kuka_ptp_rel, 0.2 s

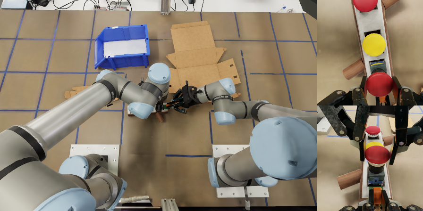R joints 92 -82 144 -150 -40 -94, 316 -17 84, -7 77 -64, 100 9 0, 14. L joints -120 -92 -123 -56 89 -115, 312 38 119, -2 -2 -100, 100 -7 -2, 40. Camera 28 52 959, 31 -1 -95, 0 -100 1

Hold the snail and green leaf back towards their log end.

R: GRIP(0.0)
L: PTP_REL {A1 0.03, A2 -1.01, A3 -0.74, A4 1.75, A5 0.00, A6 0.03}
L: GRIP(0.0)
